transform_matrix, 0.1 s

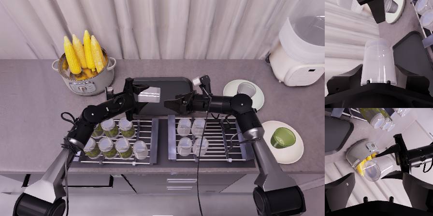R 390 -45 270, 32 88 -34, -65 47 60, 83. L 434 58 250, 63 -68 -37, -43 9 -90, 56. Camera 10 -11 859, 51 1 -86, -1 -100 -1
right matrix: -0.695 -0.645 0.318 0.390 -0.030 0.468 0.883 -0.045 -0.719 0.604 -0.344 0.270; gripper: 0.083
left matrix: -0.645 -0.433 0.629 0.434 -0.726 0.090 -0.682 0.058 0.239 -0.897 -0.372 0.250; gripper: 0.056

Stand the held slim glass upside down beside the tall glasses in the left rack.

right matrix: -0.707 -0.634 0.315 0.385 0.059 0.392 0.918 -0.032 -0.705 0.667 -0.240 0.297; gripper: 0.084
left matrix: -0.561 -0.551 0.619 0.425 -0.676 -0.127 -0.726 0.062 0.478 -0.825 -0.301 0.262; gripper: 0.043
